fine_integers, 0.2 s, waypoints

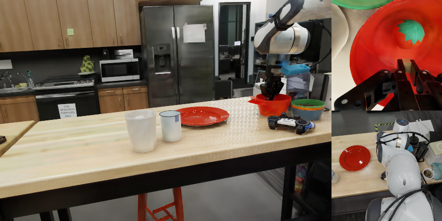R 556 -310 52, 13 2 -99, 11 99 4, 13. Camera 3 605 314, 80 -53 -27, -57 -82 -7
55581,-31038,5182,1682,30120,445,1348

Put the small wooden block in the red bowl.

55936,-30911,3794,1793,29869,533,0
